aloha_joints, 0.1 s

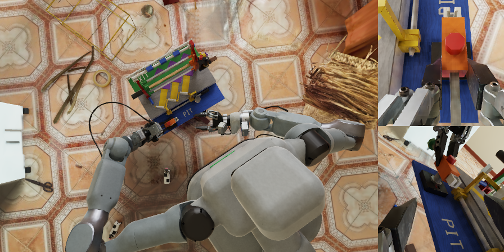R joints -93 46 2 119 -27 18 -4, 273 16 350, 54 83 -16, 69 -32 65, 70. L joints 148 19 -82 -107 -44 -2 42, 338 141 336, -3 -70 -71, -100 5 -1, 22. Camera 223 91 1533, 4 -3 -100, -56 -83 0
[2.579, 0.337, -1.431, -1.876, -0.775, -0.027, 0.741, 0.22, -1.629, 0.810, 0.041, 2.082, -0.471, 0.322, -0.063, 0.69]

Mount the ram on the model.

[2.583, 0.337, -1.429, -1.877, -0.774, -0.026, 0.734, 0.00, -1.629, 0.810, 0.041, 2.082, -0.471, 0.322, -0.063, 0.69]
